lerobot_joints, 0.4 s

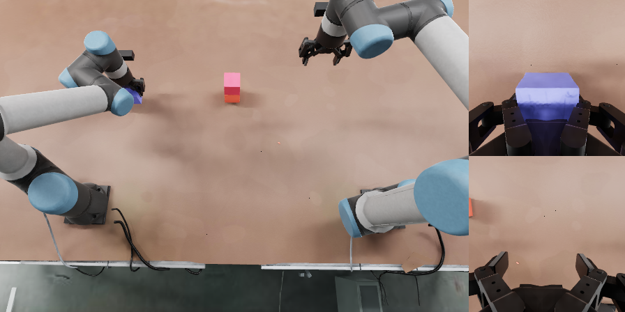R joints -163 -92 101 -99 -90 16, 411 -265 287, 0 0 -100, 2 -100 0, 85. L joints -215 -84 130 -136 -90 -36, 420 398 73, 0 0 -100, 2 -100 0, 51. Camera -158 -18 1060, 32 2 -95, 2 -100 -1
{"right_j1.pos": -163.0, "right_j2.pos": -92.4, "right_j3.pos": 101.3, "right_j4.pos": -98.9, "right_j5.pos": -90.1, "right_j6.pos": 15.8, "right_grip.pos": 100, "left_j1.pos": -215.1, "left_j2.pos": -83.7, "left_j3.pos": 129.6, "left_j4.pos": -135.8, "left_j5.pos": -90.2, "left_j6.pos": -35.9, "left_grip.pos": 60}

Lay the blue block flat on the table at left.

{"right_j1.pos": -163.0, "right_j2.pos": -92.4, "right_j3.pos": 101.3, "right_j4.pos": -98.9, "right_j5.pos": -90.1, "right_j6.pos": 15.8, "right_grip.pos": 100, "left_j1.pos": -209.9, "left_j2.pos": -88.0, "left_j3.pos": 139.7, "left_j4.pos": -141.6, "left_j5.pos": -90.2, "left_j6.pos": -30.7, "left_grip.pos": 13}
